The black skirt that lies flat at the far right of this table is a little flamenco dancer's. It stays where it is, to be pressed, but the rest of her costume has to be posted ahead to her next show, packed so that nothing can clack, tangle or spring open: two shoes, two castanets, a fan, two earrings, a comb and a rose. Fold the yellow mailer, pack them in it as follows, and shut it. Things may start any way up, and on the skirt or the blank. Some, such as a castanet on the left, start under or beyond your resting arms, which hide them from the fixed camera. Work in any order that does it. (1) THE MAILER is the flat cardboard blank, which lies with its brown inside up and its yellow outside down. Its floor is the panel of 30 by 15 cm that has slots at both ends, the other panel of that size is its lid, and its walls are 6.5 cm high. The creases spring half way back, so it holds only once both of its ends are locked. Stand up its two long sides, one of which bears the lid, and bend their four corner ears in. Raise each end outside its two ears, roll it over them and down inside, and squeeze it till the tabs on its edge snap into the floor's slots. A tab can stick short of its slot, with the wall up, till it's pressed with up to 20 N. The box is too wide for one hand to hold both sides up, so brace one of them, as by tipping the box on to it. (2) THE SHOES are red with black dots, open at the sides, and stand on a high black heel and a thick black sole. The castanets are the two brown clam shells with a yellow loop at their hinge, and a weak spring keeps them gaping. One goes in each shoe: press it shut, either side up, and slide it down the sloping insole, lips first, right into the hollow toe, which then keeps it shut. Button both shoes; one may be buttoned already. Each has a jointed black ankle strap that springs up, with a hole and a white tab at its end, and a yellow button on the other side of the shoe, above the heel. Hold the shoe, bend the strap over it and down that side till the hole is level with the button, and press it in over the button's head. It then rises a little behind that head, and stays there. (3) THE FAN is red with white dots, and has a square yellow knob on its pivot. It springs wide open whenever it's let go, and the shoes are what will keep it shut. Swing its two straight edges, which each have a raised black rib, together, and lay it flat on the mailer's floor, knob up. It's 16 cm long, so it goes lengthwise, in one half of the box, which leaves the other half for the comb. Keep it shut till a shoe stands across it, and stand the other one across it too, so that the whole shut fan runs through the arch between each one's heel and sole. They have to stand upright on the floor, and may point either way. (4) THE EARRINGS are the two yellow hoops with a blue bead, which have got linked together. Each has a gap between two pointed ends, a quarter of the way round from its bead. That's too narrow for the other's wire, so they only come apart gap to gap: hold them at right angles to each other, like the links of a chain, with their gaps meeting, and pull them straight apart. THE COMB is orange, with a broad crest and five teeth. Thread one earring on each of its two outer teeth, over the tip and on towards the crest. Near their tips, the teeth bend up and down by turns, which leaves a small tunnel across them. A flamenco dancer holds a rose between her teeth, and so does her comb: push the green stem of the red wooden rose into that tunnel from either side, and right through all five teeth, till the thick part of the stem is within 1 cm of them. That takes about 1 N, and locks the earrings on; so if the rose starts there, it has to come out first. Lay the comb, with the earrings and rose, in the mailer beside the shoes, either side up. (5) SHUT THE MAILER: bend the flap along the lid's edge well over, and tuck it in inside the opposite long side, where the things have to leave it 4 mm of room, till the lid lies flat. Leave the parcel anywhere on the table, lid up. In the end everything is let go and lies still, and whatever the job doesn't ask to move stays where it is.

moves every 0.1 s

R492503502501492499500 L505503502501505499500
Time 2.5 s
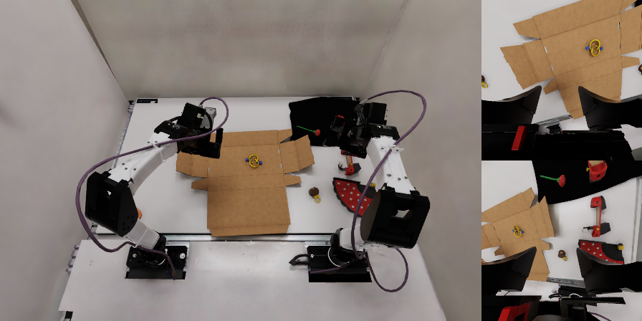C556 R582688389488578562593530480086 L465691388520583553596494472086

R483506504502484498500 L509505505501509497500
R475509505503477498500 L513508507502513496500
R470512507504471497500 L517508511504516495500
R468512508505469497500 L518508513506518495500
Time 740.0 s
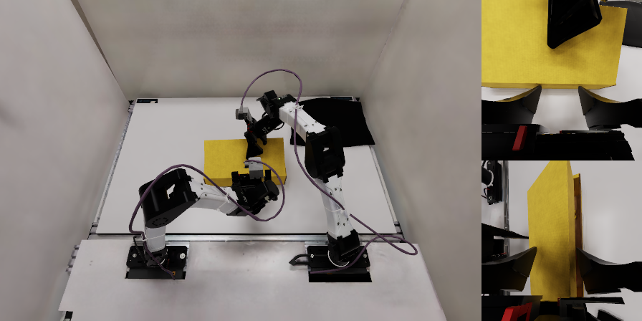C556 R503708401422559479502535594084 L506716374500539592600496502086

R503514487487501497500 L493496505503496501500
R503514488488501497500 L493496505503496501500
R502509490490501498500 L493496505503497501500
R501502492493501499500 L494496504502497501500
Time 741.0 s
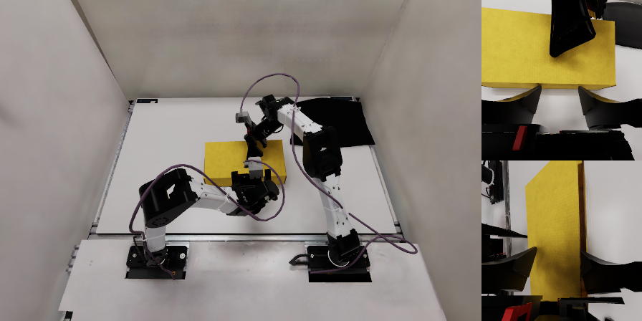C556 R503712399424560476503541591084 L505716374500539592600496502086

R501499493494501499500 L494496504502497501500
R501499493495501499500 L494497504502497501500
R501499493495501500500 L494497504502497501500
R501499493495501500500 L494497504502497501500
R501499493495501500500 L494497504502497501500
R501499493495501500500 L494497504502497501500
R501499493495501500500 L494497504502497501500
R501499493495501500500 L494497504502497501500
R501499495496501500500 L489493497502499501500
R501499498496501500500 L485489490502500500500
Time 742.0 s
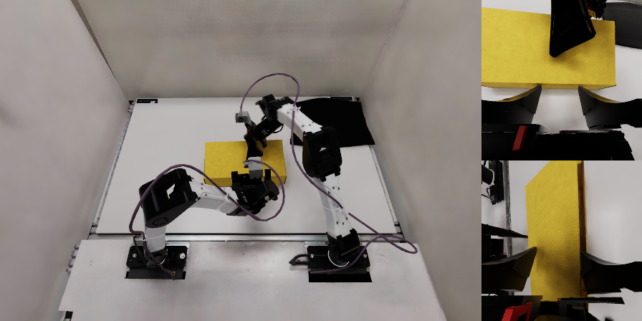C556 R503712399424560475503542591084 L505716374500538592600496502086

R501499500497501500500 L479478487504500498500
R501499502497501500500 L473467486505500495500
R501500505499501501500 L472464489502502494500
R501500510502501501500 L475468492498505495500
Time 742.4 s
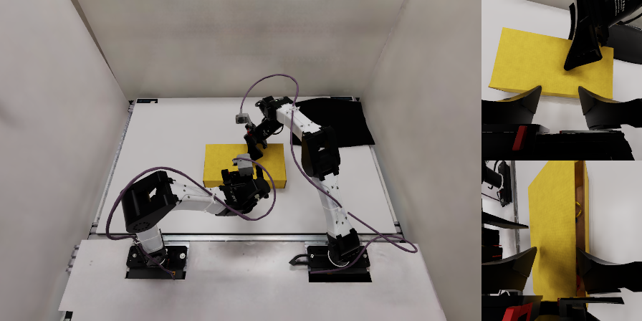C556 R504712395424558470505551586084 L497705375497532595599488508086

R499500517508501502500 L480484493490515501500
R498499522512500503500 L485500490483524509500
R498500523513500503500 L488512488479532513494
R498500523514500503500 L492516486477536515494
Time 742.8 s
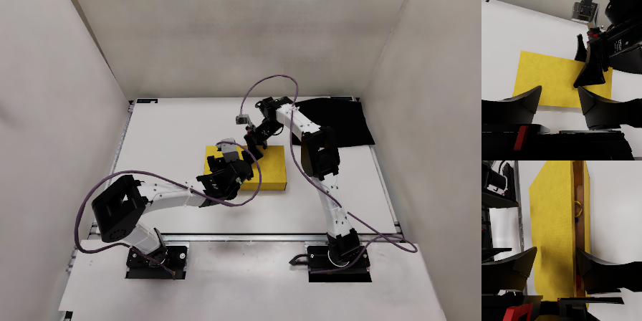C556 R504712394424557468506554584083 L489697380500534594599485506085

R498500524514500504500 L494520483477540516479
R498500524514499504500 L497521481478542516483
R498500524514499504500 L499521479480543515473
R498500524514499504500 L501520478481544513483
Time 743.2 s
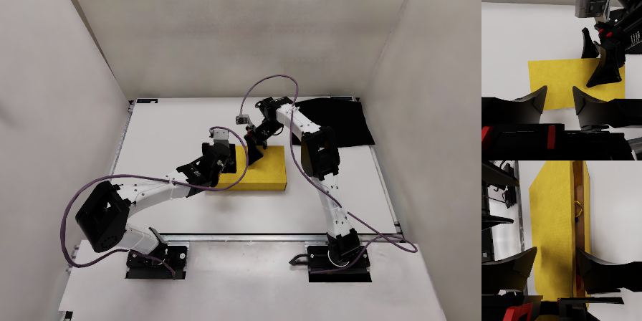C556 R504712394424557468506555584083 L480696385512547588599496488060

R498500524514499504500 L505518479483545510472
R498500524515499504500 L508515481485545508483
R497500524514499504500 L511509490488536504473
R497500524514499504500 L514501498492527501483
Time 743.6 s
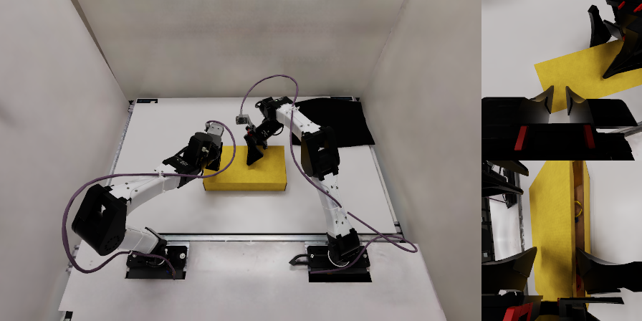C556 R504712394424557468506555583083 L472699388525559577595503468028

R497500524514499504500 L518497509494518499472
R497500524515499504500 L518501513494513498483
R497500524515499504500 L520506504493513498492
R497501522514499504500 L519508502493512498500
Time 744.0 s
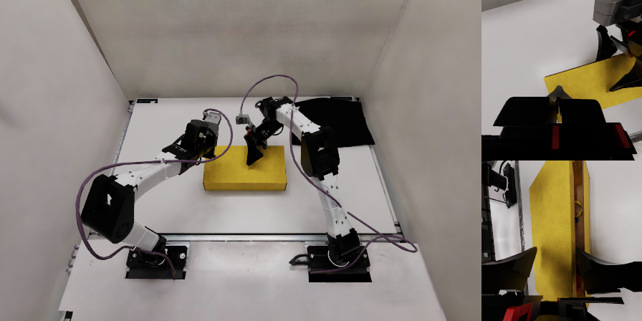C556 R504712394424557468506555583083 L469697399524559577595504468000

R497500521514499503500 L521506500494512498500
R497500521514499503500 L521505502494511498500
R497500521514499503500 L523511496493512498500
R497500522514499503500 L524515489492513498500
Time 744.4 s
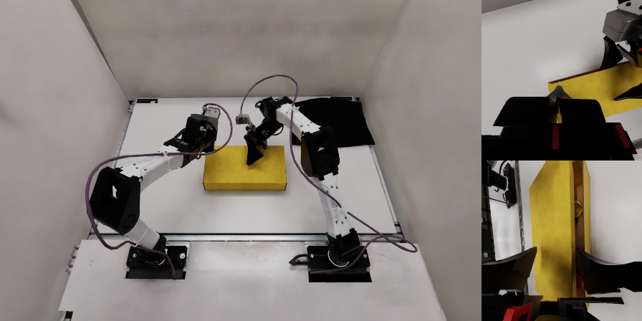C556 R504712394424557468506555583083 L468697404521560577596504471000

R497500522514499503500 L525518484491514499500
R497500521514499503500 L525514482492514498500
R496500521514499503500 L525512482493514498500
R496500521514499503500 L526511483493514497500
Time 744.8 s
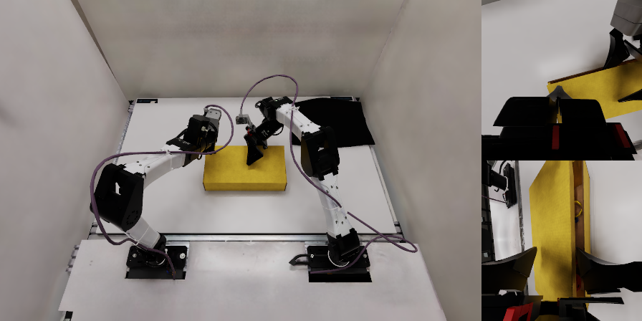C556 R504712394424557468506555583083 L468700404520563575596504471000

R496500521514499503500 L526513483493514498500
R497500521514499503500 L526516483492514498500
R497500521514499503500 L526513483493514497500
R496500520513499503500 L526509483494514497500
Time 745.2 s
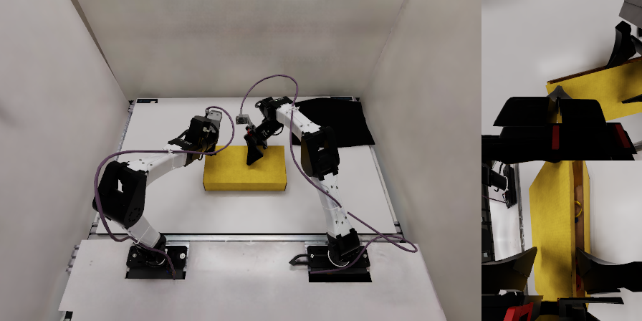C556 R504712394424557468506555583083 L468703404519565574596505471000

R497500520513499503500 L526505483494514496500
R497500520513499503500 L526506483494514496500
R497500520513499503500 L526505483494514496500
R496500520513499503500 L526506483494514496500
R497500520513499503500 L526506483494514497500
R497500520513499503500 L525506482494514497500
R497500520513499503500 L525506482494514497500
R497500520513499503500 L525506482494514497500
R497500520513499503500 L526506481494514496500
R497500520513499503500 L526506481494514496500
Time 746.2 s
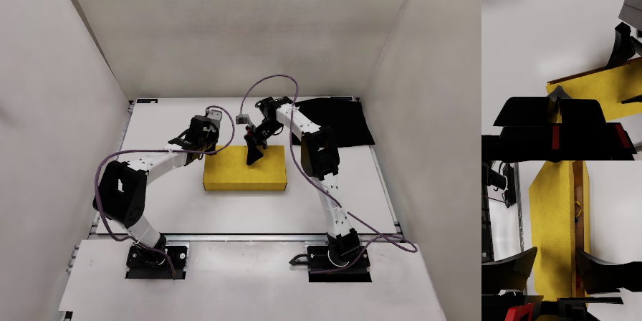C556 R504712395424557468506554584082 L468703404519564574596505471000

R497500519512500503500 L526506481494514496500
R497500518511500503500 L525506481494514496500
R497500516510500502500 L525507481494514497500
R498500512507500501500 L524507481494514497500
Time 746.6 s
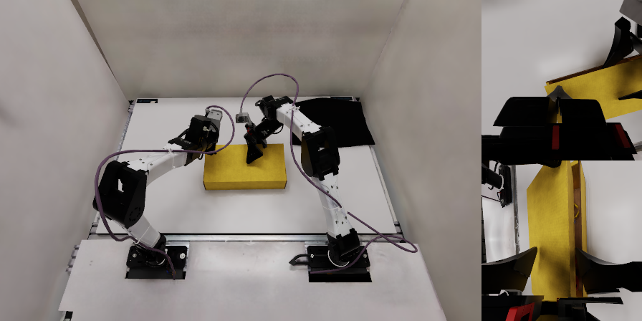C556 R503712397424558471504550587082 L468703405520564574595505470000

R499500510506500501500 L523507482494513497500
R499500510505501501500 L523507482494513497500
R499500510505501501500 L523507482494513497500
R499500509505501501500 L523507481494513497500
R499500509505501501500 L523507482494513497500
R499500509505501501500 L523507482494513497500
R499500509505501501500 L523507482494513497500
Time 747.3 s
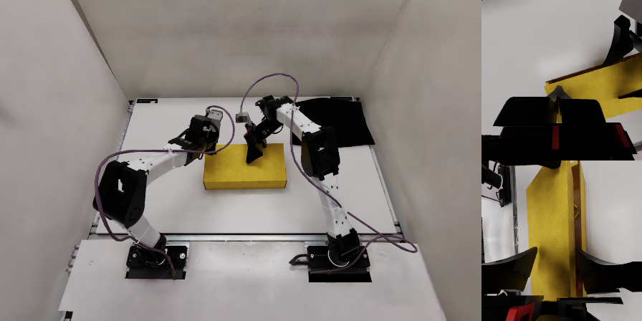C556 R503712397423558472504548587082 L468703405520564574595505470000

R499500509505501501500 L523507482494512497500
R499500507504501500500 L523508482494512497500
R500500505 L520507483494511497500
R500501504 L519507484495510497500
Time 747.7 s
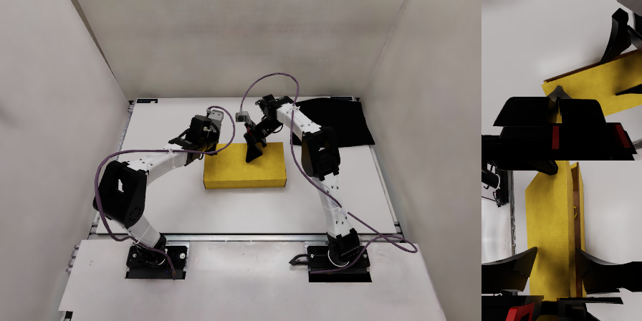C556 R503712399423558473504546589082 L469703404521565573595505468000

R501501503 L518507484495510497500
R501501503 L518506485495510497500
R501501503 L518506485495510497500
R501501503 L518506485495510497500
R501501503 L518506485495510497500
R501501503 L518506485495510497500
R501501502 L516506486495509497500
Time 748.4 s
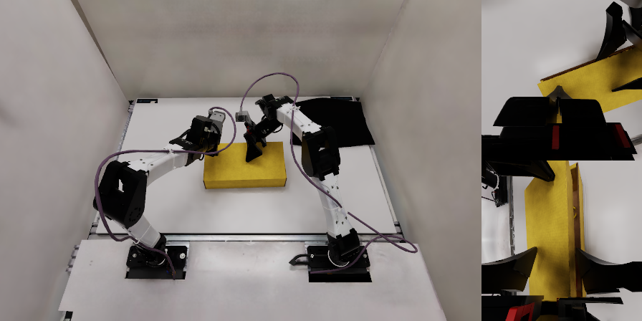C556 R502712399423558474503545589082 L471703402525566571593503464000

L512505489496506497500
L506503493498503498500
R502501498 L503503495498502499500
R502501498 L503503495
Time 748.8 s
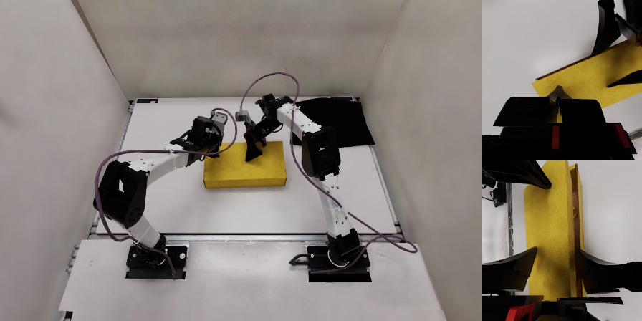C556 R502712400423558475503544590082 L473704401527567569592502461000

R502501498 L503502496
R502501498 L502502496
R502501498 L502502496
R502500498 L502505496
R502501498 L502508496497502499500
R502501498 L502507496497502499500
R502500498 L502507496
R502500498 L502507496
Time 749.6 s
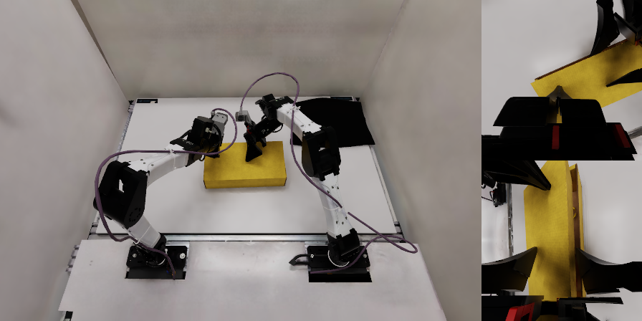C556 R502712400423558475503544590082 L473704401528567569592502461000

R502501498 L501507497
R502496499499500499500 L501507497
R502491500500500500500 L501507497
R502487502502501500500 L501507497
R501482504503501501500 L501507497
R501480508505501502500 L501507497
R501477512506502503500 L501507497
R504474517507502503500 L501506497
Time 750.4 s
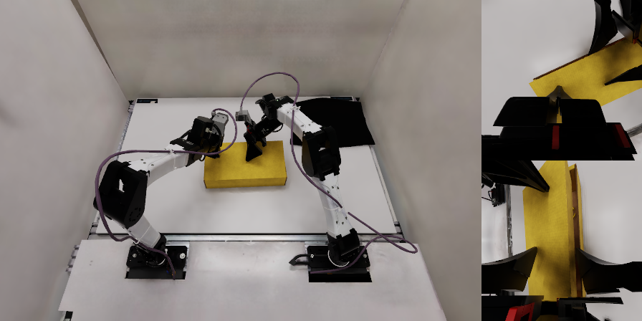C556 R503712401423559476504542591082 L474704401530567568591500459000

R505473520507503504500 L500506497
R506472520507503504500 L498505498
R504480511504502503500 L497503499
R502484504 L497502499
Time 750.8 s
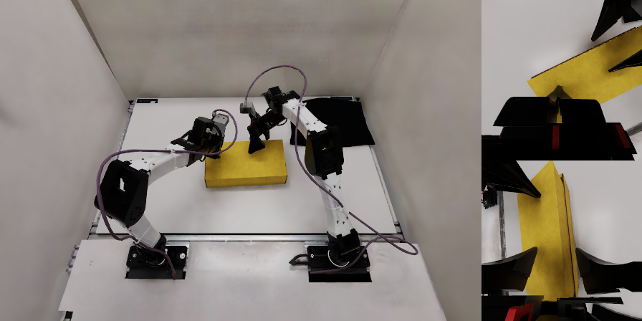C556 R506708408421559484508535593082 L474705400531568567591500459000

R499485501500500503500 L498502499
R498483501500500503500 L498502499
R500486501499500503500 L498502499
R501486502499500503500 L498502499
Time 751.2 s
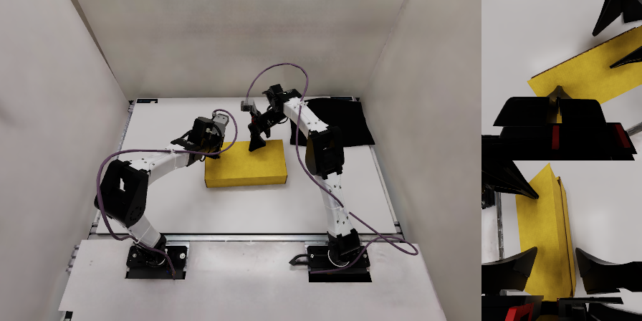C556 R506706410421559487508532594082 L474705400531568567591500459000

R500487501499500503500 L498502499
R499491496497500502500 L498501499
R498495493496499502500 L497502499
R497495492496499502500 L497501499
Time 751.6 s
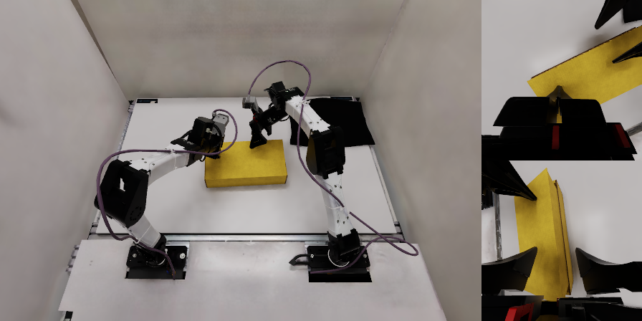C556 R507704412420559489509530595082 L474705400531568567591500459000

R496495492496499502500 L497502499
R496495491496499502500 L498502499
R497495491496499502500 L498502499
R497495491495499502500 L498501499
R497494491495499502500 L497501499
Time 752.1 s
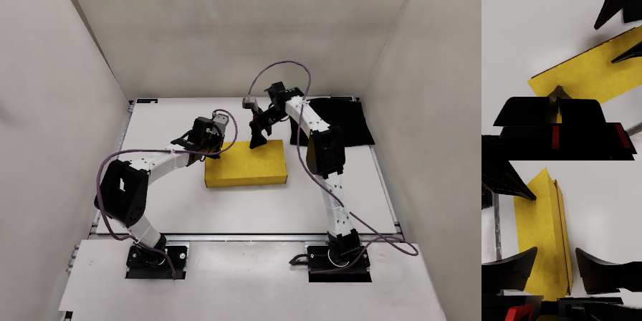C556 R507705412420559489509530595082 L474705400531568567591500459000

R497493491496499502500 L497502499
R497493491496499502500 L497502499
R497493491496499502500 L498501499
R497493491496499502500 L498502499
R497493491496499502500 L498502499
R506488494496501502500 L498507499499498502500
R514482496497503502500 L498512500498498502500
R522477500499505503500 L498516501497498503500
R527471503501506503500 L498519501496499503500
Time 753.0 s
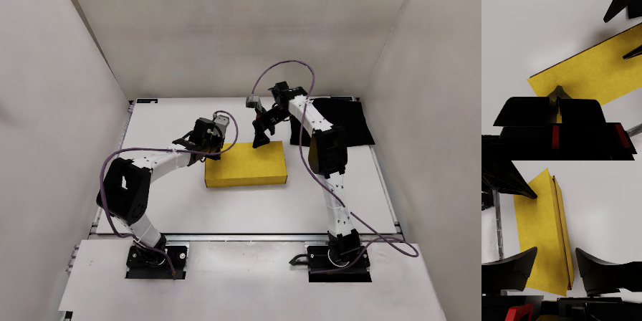C556 R512704412420559491513532594082 L474709400530570565591500459000

R519473500501504504500 L498512501498499502500
R515473500502503504500 L498508502498499502500
R511479497501502503500 L499506503
R511481496500502503500 L499507503499498501500
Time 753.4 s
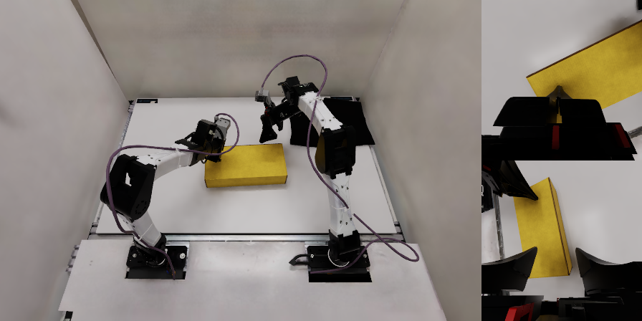C556 R518699414419559497518530594082 L474712400528573563591500459000

R508484496500501503500 L499505503
R508483497500502503500 L499504503
R507484496500501503500 L499504503
R506484496500501503500 L499504503
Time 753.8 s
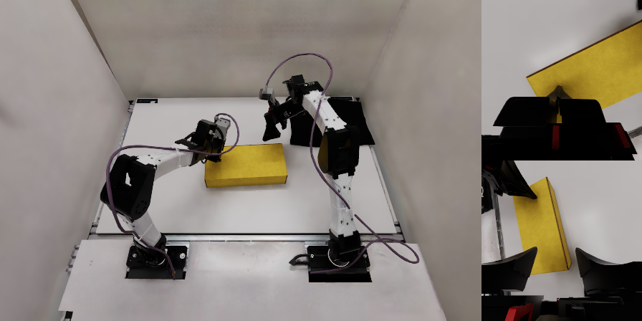C556 R521697415419559499520529594082 L474712400528573563591500459000

R506483496500501503500 L499504503
R506483496500501503500 L499504503
R506483496500501503500 L498504503
R504484495500501503500 L498504502
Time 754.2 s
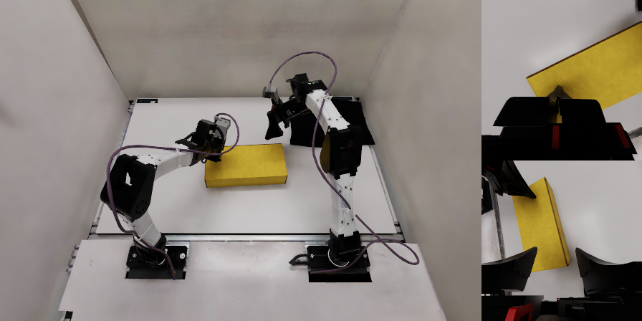C556 R524696416419559501522529593082 L474712400529572563591500459000

R502485495500500503500 L498504502
R499486494500499503500 L499504502
R498488494500499503500 L498504502
R498488495500499503500 L498504502
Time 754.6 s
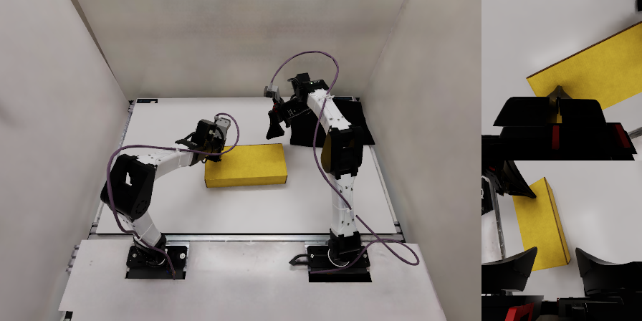C556 R524695416419559502523529593082 L474712400529572563591500459000

R498488495500499503500 L498504502
R497488495500499503500 L499504501
R497488495500499503500 L499504501
R497488495500499503500 L499504501
R497488495500499503500 L498504501
R497488495500499503500 L498504501
R498489496501499503500 L498504500
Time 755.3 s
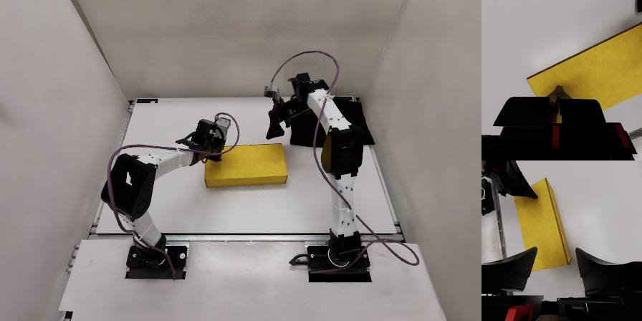C556 R524694415419558501522529593082 L474712401528572563591500459000

R498490497 L497504500
R499493498 L497504500
R499498499 L498504499
R500502499 L498504499
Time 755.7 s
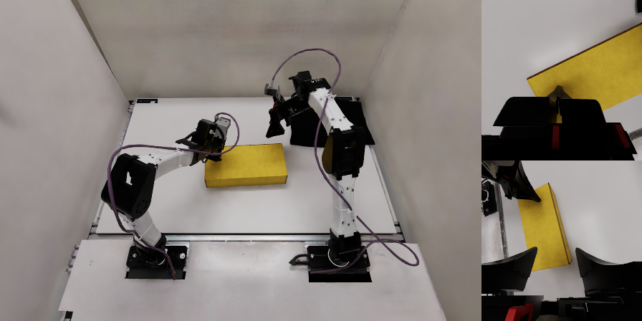C556 R524691415418557502521528594082 L474712401528572563591500459000

R500503499 L498504499
R500503500 L497504499
R500503500 L498504499
R500502500 L498504499
R500502500 L498504499
R500502500 L497504499
R500502500 L497504499
R500502500 L497504499
R500502500 L488485496503497499514
R500502500 L477465494508495497509
R500502500 L465461493509492496540
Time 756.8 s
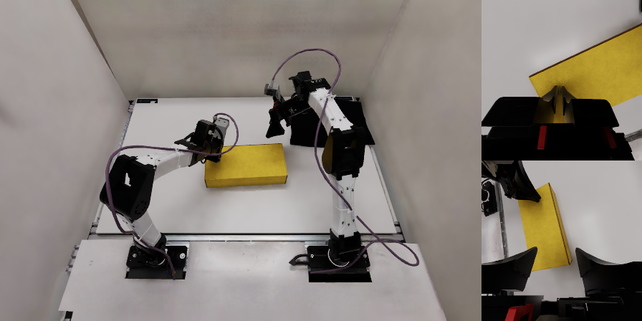C556 R524691415417556501521528594082 L471711399526572564592501461015

R500503500 L456457495511490495537
R500503500 L456457502512489495529
R500502500 L467466503510491496506
L473472502509493496539
